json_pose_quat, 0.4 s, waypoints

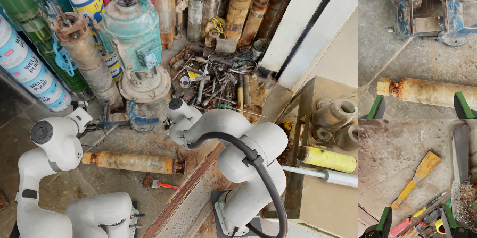R 431 -99 124, 5 -19 -98, 97 25 0, 63. L 351 365 403, 48 0 -87, 0 -100 -1, 86. Camera -85 -25 1213, 48 -2 -88, -8 -100 -2
{"right": {"position": [0.431, -0.099, 0.124], "rotation": [0.078, 0.611, 0.786, -0.058], "gripper": 0.063}, "left": {"position": [0.351, 0.365, 0.403], "rotation": [0.003, -0.968, 0.002, -0.250], "gripper": 0.086}}

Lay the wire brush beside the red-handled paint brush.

{"right": {"position": [0.510, -0.122, 0.086], "rotation": [0.065, 0.562, 0.823, -0.048]}}
